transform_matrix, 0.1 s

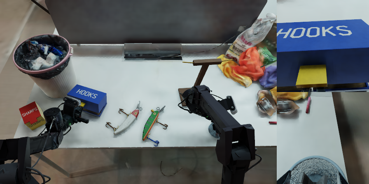R 386 -366 127, 0 -87 -50, -100 0 1, 52. L 442 303 69, 86 -27 -43, -30 -96 0, 4. Camera -1 6 867, 57 2 -82, 5 -100 1
right matrix: 0.007 -1.000 0.000 0.386 -0.497 -0.003 -0.868 -0.366 0.868 0.006 -0.497 0.127; gripper: 0.052
left matrix: 0.416 -0.296 0.860 0.442 -0.126 -0.955 -0.268 0.303 0.901 0.003 -0.435 0.069; gripper: 0.004

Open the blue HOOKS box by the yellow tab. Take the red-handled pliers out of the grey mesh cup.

right matrix: 0.007 -1.000 -0.013 0.385 -0.514 0.008 -0.858 -0.364 0.858 0.013 -0.514 0.124; gripper: 0.010
left matrix: 0.428 -0.281 0.859 0.462 -0.114 -0.960 -0.257 0.299 0.897 0.012 -0.442 0.094
